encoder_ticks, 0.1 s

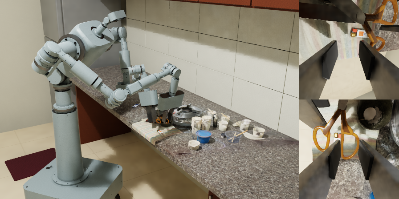R joints 4 103 -148 65 49 -100 98, 498 -9 86, -20 14 -97, 59 81 -1, 31. L joints -148 -108 152 -104 7 108 -115, 414 -14 72, 27 -21 -94, 76 -55 34, 37. Camera 1001 -1677 845, -32 88 -34, 94 34 0
2099,3215,369,2789,2611,908,3163,31,364,816,3782,863,2125,3274,740,37

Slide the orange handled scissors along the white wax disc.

2099,3215,369,2789,2611,908,3163,20,368,815,3791,838,2132,3301,735,36
